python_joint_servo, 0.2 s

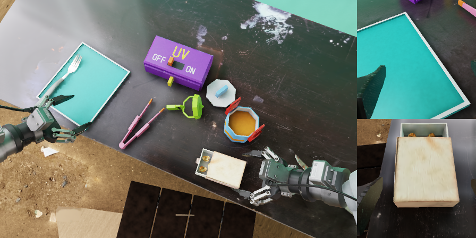R joints -11 45 -26 79 24 -18 -67, 517 -76 49, 4 71 -71, 100 -5 0, 88. L joints 22 -13 40 -87 -63 -6 21, 561 351 42, 70 -48 -52, -61 -79 -10, 82. Camera 368 34 863, 28 8 -96, 28 -96 0
right.servo_j([-0.197, 0.791, -0.462, 1.372, 0.412, -0.310, -1.165])
right.gripper.move(0.088)
left.servo_j([0.386, -0.220, 0.697, -1.517, -1.095, -0.101, 0.371])
left.gripper.move(0.082)

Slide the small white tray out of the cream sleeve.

right.gripper.move(0.087)
left.servo_j([0.394, -0.248, 0.648, -1.542, -1.035, -0.048, 0.403])
left.gripper.move(0.083)
